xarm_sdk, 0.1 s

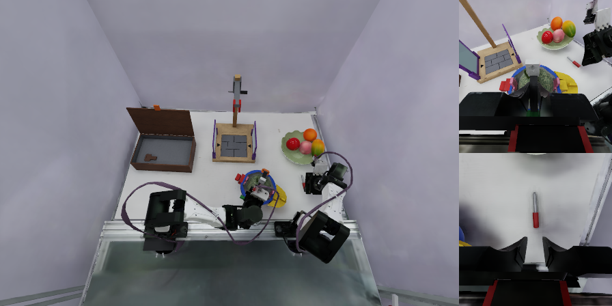R 182 -397 67, 46 0 -89, 0 -100 -1, 39. L 152 -121 162, 88 -46 -15, -47 -88 -6, 18. Camera -132 25 973, 50 -2 -87, -1 -100 2
right.set_servo_cartesian([182.4, -396.8, 66.8, -179.5, -27.7, -0.5])
right.set_gripper_position(356)
left.set_servo_cartesian([152.0, -121.0, 162.1, -156.8, -80.8, -51.1])
left.set_gripper_position(165)

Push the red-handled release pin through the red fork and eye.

right.set_servo_cartesian([191.0, -400.3, 67.3, -180.1, -29.9, 2.2])
right.set_gripper_position(361)
left.set_gripper_position(0)
